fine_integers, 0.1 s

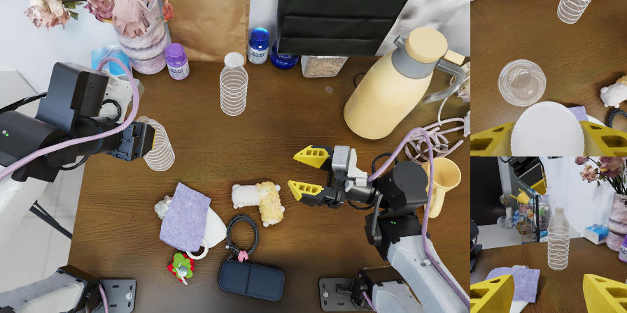R 219 -131 238, 26 96 1, 96 -27 1, 50. L 283 173 269, 45 -30 -84, -33 -93 15, 42. Camera 1 1 852, 37 -2 -93, -1 -100 2
21860,-13106,23823,-13913,-10759,-14189,4991,28280,17275,26924,27733,-4156,7491,4190

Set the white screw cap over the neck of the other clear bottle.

21661,-13174,22833,-14040,-10656,-13873,5002,27591,19648,25191,29213,-5087,7557,3786
